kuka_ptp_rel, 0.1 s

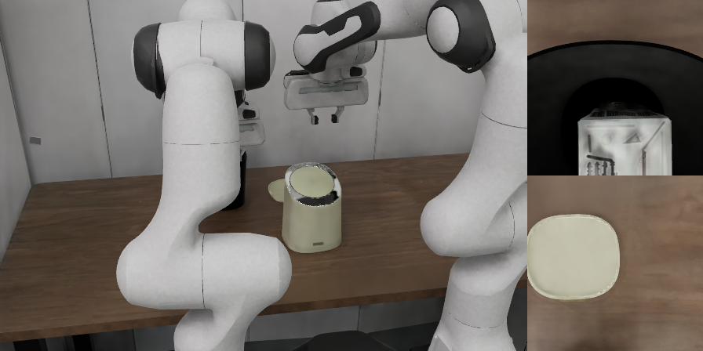R joints -4 -1 14 -121 0 121 61, 530 -153 224, 0 0 -100, -10 -100 0, 38. L joints -14 19 -1 -110 0 128 35, 592 86 120, -2 0 -100, -10 -100 0, 55. Camera -704 366 782, 84 -25 -47, -28 -96 0

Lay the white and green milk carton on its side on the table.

R: GRIP(37.8)
L: PTP_REL {A1 0.00, A2 0.15, A3 0.01, A4 -0.11, A5 0.00, A6 0.26, A7 0.00}
L: GRIP(57.2)
